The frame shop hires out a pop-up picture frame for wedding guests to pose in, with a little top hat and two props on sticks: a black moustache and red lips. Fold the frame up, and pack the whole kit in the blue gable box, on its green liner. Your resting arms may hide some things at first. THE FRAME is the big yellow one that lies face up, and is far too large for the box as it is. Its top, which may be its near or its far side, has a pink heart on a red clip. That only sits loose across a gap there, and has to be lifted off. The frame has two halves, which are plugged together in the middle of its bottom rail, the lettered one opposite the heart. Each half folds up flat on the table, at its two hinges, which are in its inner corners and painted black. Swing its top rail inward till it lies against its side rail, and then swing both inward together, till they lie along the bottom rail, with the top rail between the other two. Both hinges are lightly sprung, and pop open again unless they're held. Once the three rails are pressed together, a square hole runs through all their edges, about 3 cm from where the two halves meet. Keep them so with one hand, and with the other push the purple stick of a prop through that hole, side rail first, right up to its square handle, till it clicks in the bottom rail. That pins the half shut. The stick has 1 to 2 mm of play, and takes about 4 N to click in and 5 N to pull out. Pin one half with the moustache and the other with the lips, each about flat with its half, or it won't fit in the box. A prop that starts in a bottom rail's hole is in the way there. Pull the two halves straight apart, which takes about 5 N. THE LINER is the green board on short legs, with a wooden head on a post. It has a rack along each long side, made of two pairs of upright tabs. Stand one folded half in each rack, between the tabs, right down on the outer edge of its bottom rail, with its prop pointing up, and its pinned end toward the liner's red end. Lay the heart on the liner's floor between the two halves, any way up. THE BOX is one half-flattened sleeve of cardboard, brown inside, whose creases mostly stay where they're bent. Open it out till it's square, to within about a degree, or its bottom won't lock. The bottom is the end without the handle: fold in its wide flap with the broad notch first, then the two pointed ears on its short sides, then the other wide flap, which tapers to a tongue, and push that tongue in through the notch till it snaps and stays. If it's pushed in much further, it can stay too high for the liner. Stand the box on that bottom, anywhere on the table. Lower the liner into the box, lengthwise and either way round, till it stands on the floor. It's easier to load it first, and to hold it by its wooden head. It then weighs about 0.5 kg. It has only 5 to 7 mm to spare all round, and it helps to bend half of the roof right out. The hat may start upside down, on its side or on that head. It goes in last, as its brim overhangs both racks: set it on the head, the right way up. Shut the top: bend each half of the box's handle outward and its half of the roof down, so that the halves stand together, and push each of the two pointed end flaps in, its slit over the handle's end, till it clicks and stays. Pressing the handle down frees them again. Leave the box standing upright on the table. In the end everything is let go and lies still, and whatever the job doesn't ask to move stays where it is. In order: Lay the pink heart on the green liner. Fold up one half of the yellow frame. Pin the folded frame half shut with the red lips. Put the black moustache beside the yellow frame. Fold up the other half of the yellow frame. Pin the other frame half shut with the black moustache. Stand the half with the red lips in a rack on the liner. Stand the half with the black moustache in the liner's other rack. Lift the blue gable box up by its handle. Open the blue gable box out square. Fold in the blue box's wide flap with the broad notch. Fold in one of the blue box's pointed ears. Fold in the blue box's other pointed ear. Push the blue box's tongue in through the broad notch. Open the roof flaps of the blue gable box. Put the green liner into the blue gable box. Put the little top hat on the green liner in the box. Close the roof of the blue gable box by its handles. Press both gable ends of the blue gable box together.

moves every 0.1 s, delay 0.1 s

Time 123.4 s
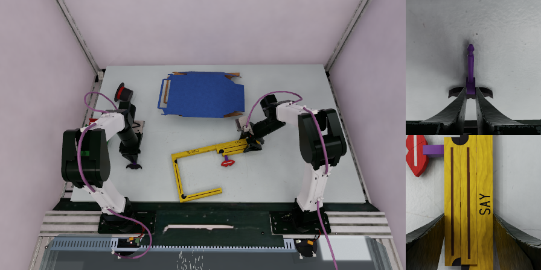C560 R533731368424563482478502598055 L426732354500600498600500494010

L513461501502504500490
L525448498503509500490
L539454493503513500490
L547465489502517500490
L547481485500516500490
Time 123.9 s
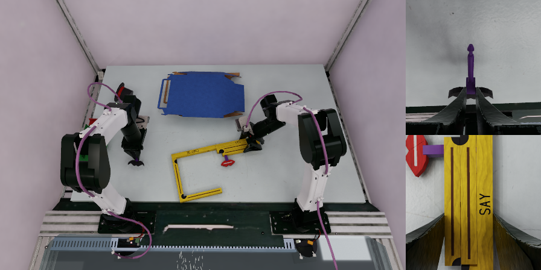C560 R533731368424563482478502598055 L435722354500600500599500483010

L534488488499511501490
L534490491501511500490
L536491492502512500490
L543492491502514500490
L537492493502512500490
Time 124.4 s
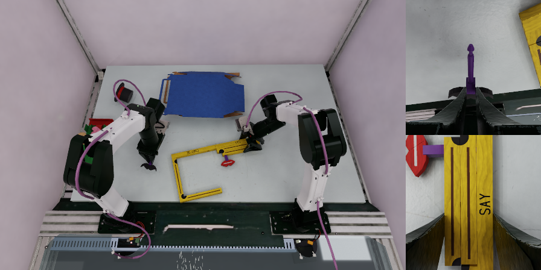C560 R533731368424563482478502598055 L451721347499600498593500463010

L537492495502512500490
L537494495501512501490
L543495493501514501490
L536495494501512501490
L536495493501512501490
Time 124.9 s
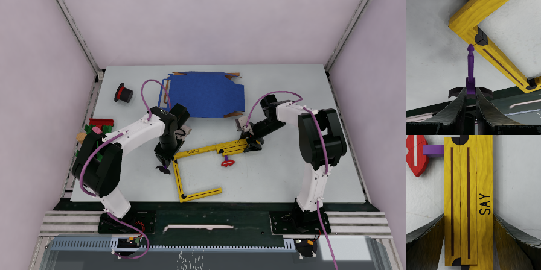C560 R533731368424563482478502598055 L465721344499600497586500448010

L537494494501512501490
L544495493501515501490
L536495493501513501490
L535495492501513501490
L536494491501513501490
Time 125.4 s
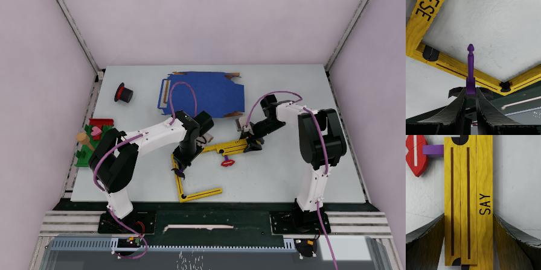C560 R533731368424563482478502598055 L479722340498600497576500435010

L543494491501515501490
L536494492501513501490
L535495490501513501490
L534494490500513501490
L541494491501516501490
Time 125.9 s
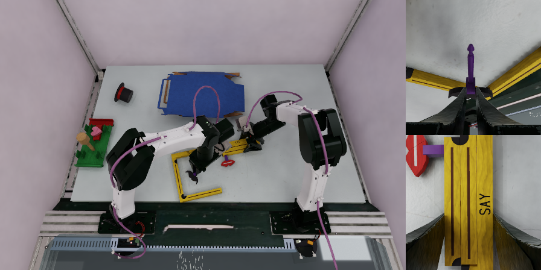C560 R533731368424563482478502598055 L493723337497600497566500425010

L535494491501514501490
L535495488500516501490
L534494489500516502490
L540494490500518501490
L532494491500516501490
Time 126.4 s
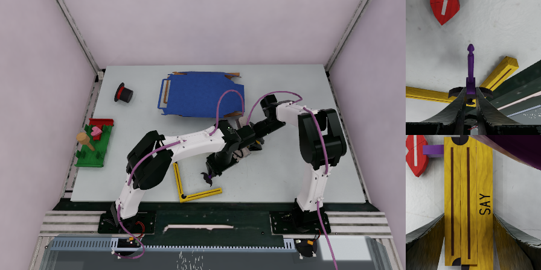C560 R533731368424563482478502598055 L509723334497600498553499415010

L531495487500517502490
L532495486500518503490
L538495486500519502490
L528496489500516502490
L519500488500515503490
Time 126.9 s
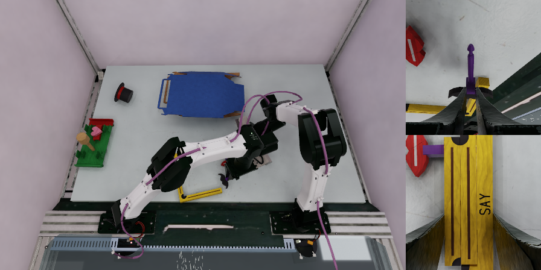C560 R533731368424563482478502598055 L525725330497600498536499407010

L513501491500513503490
L514502493500512502490
L513504494501511502490
L508500495501509502490
L504500496501507501490
